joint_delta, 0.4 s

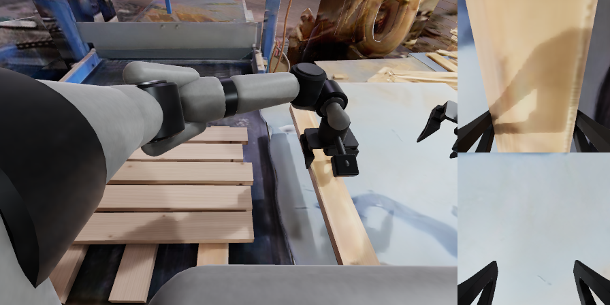R joints -68 74 -65 -72 -35 -60 -41, 450 -432 138, 15 7 -99, 57 81 15, 70. L joints -62 0 -67 -78 -30 -24 -81, 443 -173 81, -1 -7 -100, 0 100 -7, 67. Torso joints 709. Base. Camera 64 60 505, 70 0 -71, 0 -100 0

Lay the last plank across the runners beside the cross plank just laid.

R500500500500500500500501 L460611445363550607535459 B500500501
